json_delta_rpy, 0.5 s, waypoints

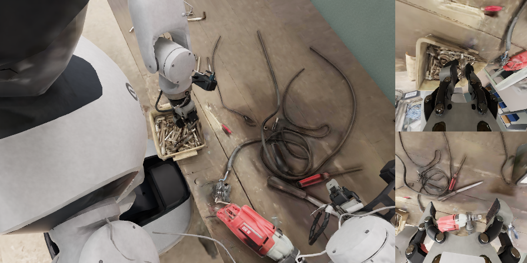R 460 -348 220, 55 14 -82, 26 -97 1, 120. L 238 21 61, 3 -31 -95, 34 -89 30, 14. Camera 145 -233 775, 14 30 -94, 91 -42 0

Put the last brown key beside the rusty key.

{"left": {"position": {"x": 0.2, "y": -10.1, "z": -28.5}, "rotation": {"roll": 0.0, "pitch": 0.1, "yaw": -0.2}, "grip": 0.11}}
